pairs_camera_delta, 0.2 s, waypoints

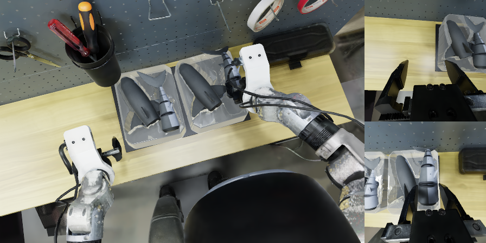R 132 -92 759, -26 -39 88, 94 -30 14, 42. L -195 54 716, -21 -46 86, 95 -29 8, 74. Camera 839, 0 -21 -98

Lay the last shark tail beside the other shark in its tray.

R: position x=+0 y=+21 z=+26 rotation rx=-7.6 ry=+2.0 rz=-2.6 grip=-42 | L: position x=+0 y=+0 z=+0 rotation rx=-0.4 ry=+0.3 rz=+0.0 grip=+1
